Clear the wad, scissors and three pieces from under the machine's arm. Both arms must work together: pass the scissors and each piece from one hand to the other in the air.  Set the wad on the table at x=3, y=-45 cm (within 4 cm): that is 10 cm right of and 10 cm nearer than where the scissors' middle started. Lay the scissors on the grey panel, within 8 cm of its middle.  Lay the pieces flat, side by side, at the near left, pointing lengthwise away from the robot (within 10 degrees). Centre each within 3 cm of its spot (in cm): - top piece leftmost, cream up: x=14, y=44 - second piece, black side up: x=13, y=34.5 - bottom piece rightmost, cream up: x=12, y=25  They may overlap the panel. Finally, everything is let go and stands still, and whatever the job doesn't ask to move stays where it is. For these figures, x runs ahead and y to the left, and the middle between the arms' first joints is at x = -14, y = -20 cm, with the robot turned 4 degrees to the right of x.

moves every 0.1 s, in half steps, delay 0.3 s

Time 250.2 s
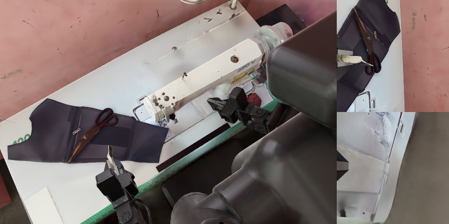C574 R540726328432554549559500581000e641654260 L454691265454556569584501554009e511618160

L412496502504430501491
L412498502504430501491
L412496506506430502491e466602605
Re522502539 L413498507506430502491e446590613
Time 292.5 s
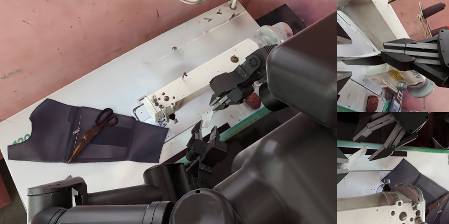C574 R536680307460588476448500586009e623657328 L531691296524541588591521466041e445625231

L505496511502500501461
L500500500500500500472
L500500500500500500491
L501500498500500500491
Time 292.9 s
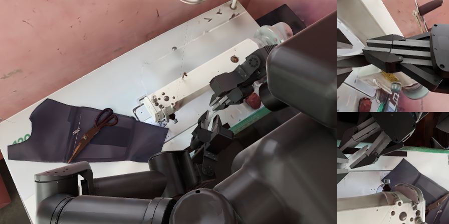C574 R536680307460588476448500586009e623657328 L534690303524540588591522465019e446627237

L500500500500500500491
hold
hold
hold
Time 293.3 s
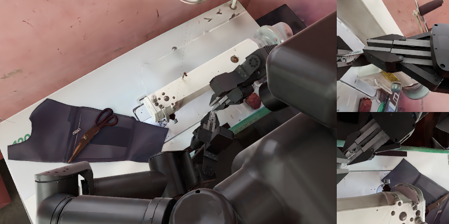C574 R536680307459588476448500586009e623657328 L534690303524540588591522465010e446628237

hold
R500500500500502500518
R500500500500502500518
R501500498498500499515
R500500500498500499505
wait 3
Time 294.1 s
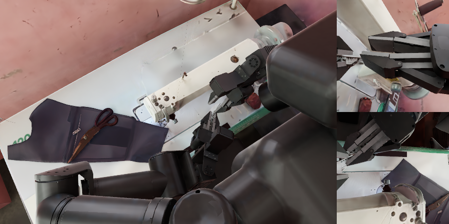C574 R536680307460588475449500586025e623657327 L534690303524540588591522465010e446628237

R524498511
R549498520
R582500533500502500511 L473500480495498497491
R600500538500502500511 L444500461490496493491
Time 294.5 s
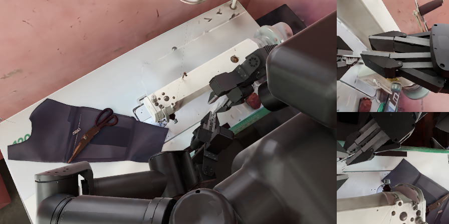C574 R536680308460588476449500586026e625657327 L534690303524540588591522465010e446627236

R595500534498502499511 L408500439483490489491
R578502528499502497506 L391498430480488487491
R542502516 L375500429480480487491
R517502504 L371498434483474489491
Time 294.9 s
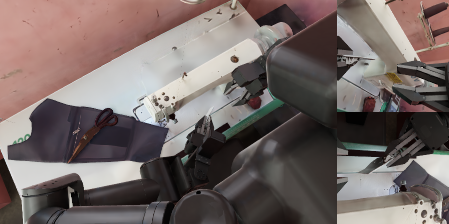C574 R551679314459588475448500585036e644653321 L528690298526543587592516465010e444621227

R504500498 L368498439488462492491
L362498444492450494491
L362502447494442498491
L365502451497436501491
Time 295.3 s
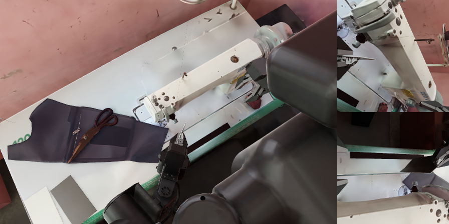C574 R558679317459588476449500586040e654648317 L506689284520552583597502475010e448604196

L380504449500432500491
L390506449500430500491
L413506450498432499491
L429504451500432500491e529532478
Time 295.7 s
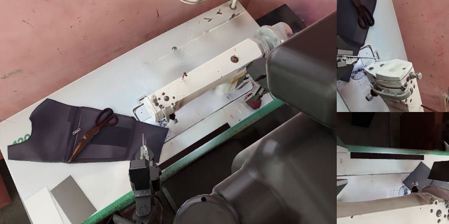C574 R558679317460588476449500586040e655648317 L478689274485554583599501517010e459598178

L449504454501432498491e544548469
L453500459504430498491
L464498464506432499491
L471500461504430501491
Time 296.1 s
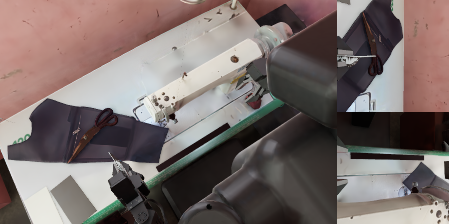C574 R558679317460588476449500586040e655648317 L460691262447555564578502563010e464602174

L478502461504430501491e620592467
L482500462504430501491e632598482
L484500456506428499491
L484502458506428499491
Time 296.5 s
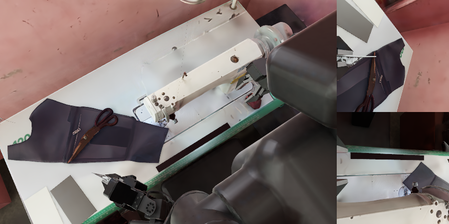C574 R558679317460588476449500586040e655648317 L453692252422555531539503592010e480615168

L486506460504430501491e630600543
L486506460504430501491e670604570
L488506449503424499491
L487504451503424499491
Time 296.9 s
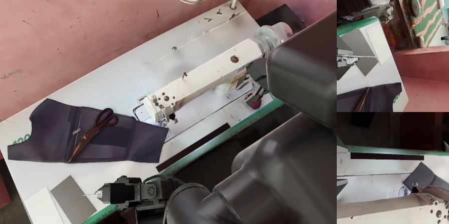C574 R558679317460588476449500586040e655648317 L449692242416554490490502599010e503633169

L493504474504454501491
L500504493506484499491
hold
hold
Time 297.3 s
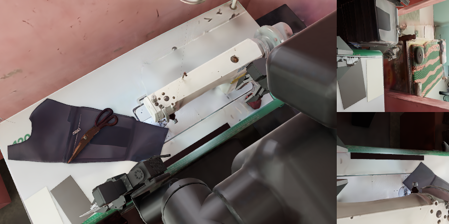C574 R558679317460588476449500586040e655648317 L447693233429553454446501584010e533651186

hold
hold
hold
hold
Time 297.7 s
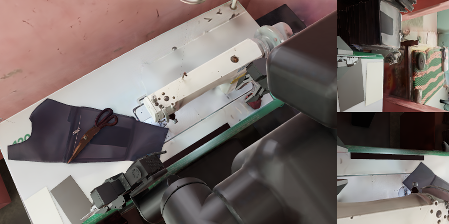C574 R558679317460588476449500586040e655648317 L447693232431554452443500582010e536653191

hold
hold
hold
hold
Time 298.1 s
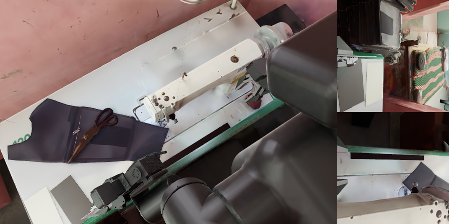C574 R558679317460588476449500586040e655648317 L447693232431554452443500582010e536653191

hold
hold
hold
hold
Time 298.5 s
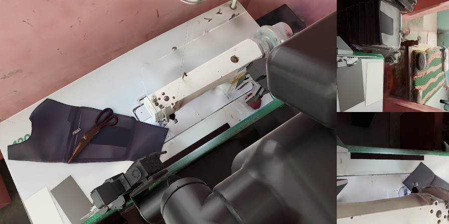C574 R558679317460588476449500586040e655648317 L447693232431554452443500582010e536653191

hold
hold
hold
hold
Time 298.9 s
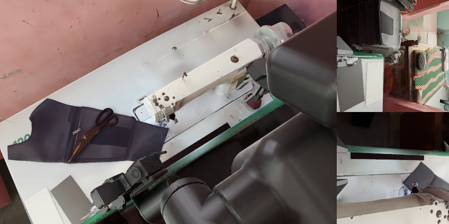C574 R558679317460588476449500586040e655648317 L447693232431554452443500582010e536653191

hold
hold
hold
hold
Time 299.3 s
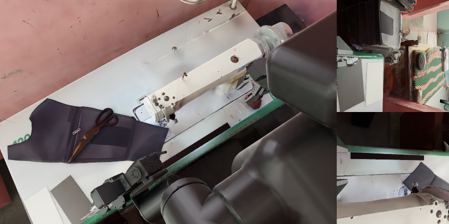C574 R558679317460588476449500586040e655648317 L447693232431554452443500582010e536653191

hold
hold
hold
hold
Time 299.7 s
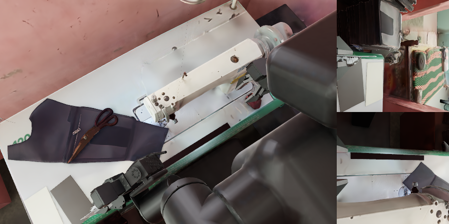C574 R558679317460588476449500586040e655648317 L447693232431554452443500582010e536653191

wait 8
L498516506
L499534512
L488540528500498500491e471526526
L478538541500496500491e465536542
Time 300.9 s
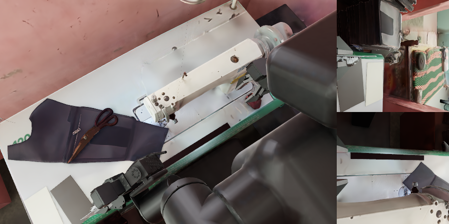C574 R558679317460588476449500586040e655648317 L446694232431554452443500582010e535654192

L465540553
L463550555500496500491
L462554557
L461558558503496499491e449532562
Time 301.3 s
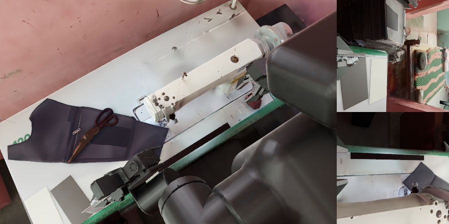C574 R558679317460588476449500586040e655648317 L443701237432554451442501581010e531657196

L460558557e445528562
L457554558
L461554558500498500491
L465556556
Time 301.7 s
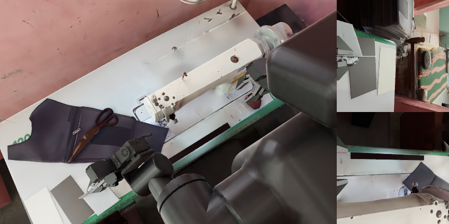C574 R558679317460588476449500586040e655648317 L436712247433554449440501580010e524664209

L474550543e456510555
L482542527e460504536
L490522515
L497506508
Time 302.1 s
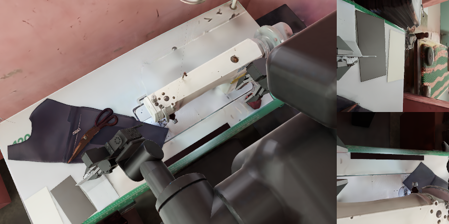C574 R558679317460588476449500586040e655648317 L429724257434554448439501579010e516668221

hold
hold
hold
L497500508502498501514
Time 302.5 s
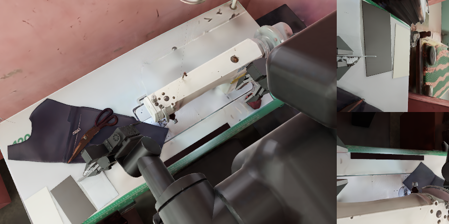C574 R558679317460588476449500586040e655648317 L427728259434554448439501579010e512668225

L495500511502498501512
L493500514500500500530
L494500513500500500523e476500503
L491500513500500500536e474498502
L487498513499502502525
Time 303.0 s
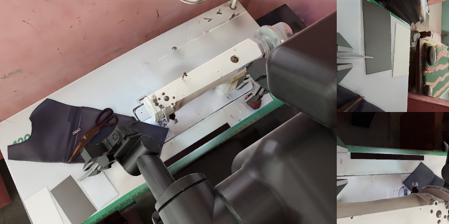C574 R558679317460588476449500586040e655648317 L427728260434554448438500579022e511668226

L488494518500500500534
L487488520500500500523
L481466528500504500515
L480446534501506498500
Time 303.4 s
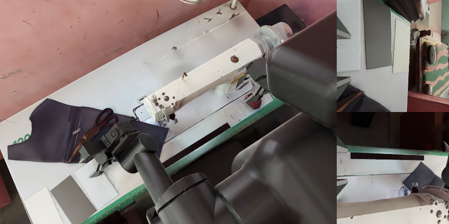C574 R558679317460588476449500586040e655648317 L425728263434554448439500579061e507668227

L490414529506526494500
L503392517507546490500
L505392489504560491496
L498402474501564491500
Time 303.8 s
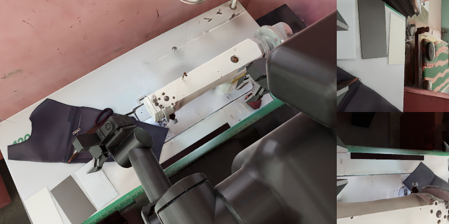C574 R558679317460588476449500586040e655648317 L422720269433556452443501582079e504667225

L483414460498566492490e475432356
L475422455497568493492e475414364
L472430445497564493487
L467430445493566496491
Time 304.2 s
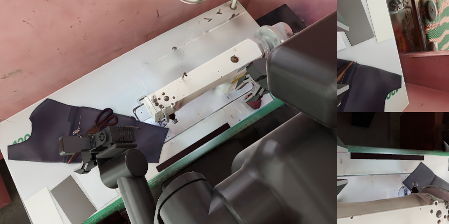C574 R558679317460588476449500586040e655648317 L422700270425564486482500598076e499659199

L469436446493562496488
L471440447493558496492
L481466461494532498495
L488488475493506503500
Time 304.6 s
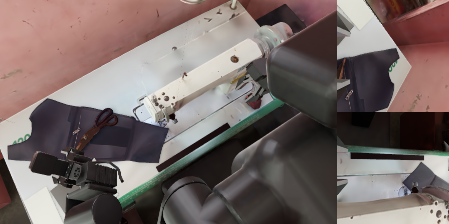C574 R558679317460588476449500586040e655648317 L417686263431569523531498595063e492639175

L500502493
hold
hold
hold
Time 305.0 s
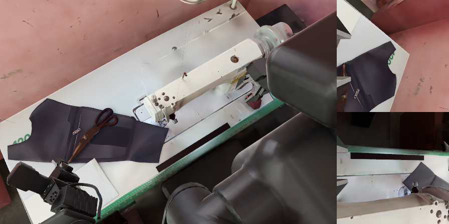C574 R558679317460588476449500586040e655648317 L414680258438570534549500587057e489626167

hold
hold
hold
hold
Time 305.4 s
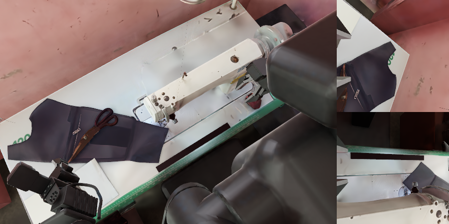C574 R558679317460588476449500586040e655648317 L414680258438570534549501587057e489625167

hold
hold
hold
hold
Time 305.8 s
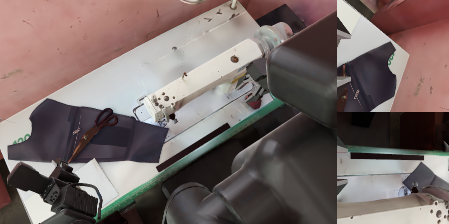C574 R558679317460588476449500586040e655648317 L414680258438570534549501587057e489625167

hold
hold
hold
hold
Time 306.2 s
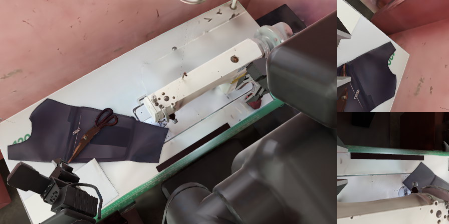C574 R558679317460588476449500586040e655648317 L414680258438570534549501587057e489625167

done
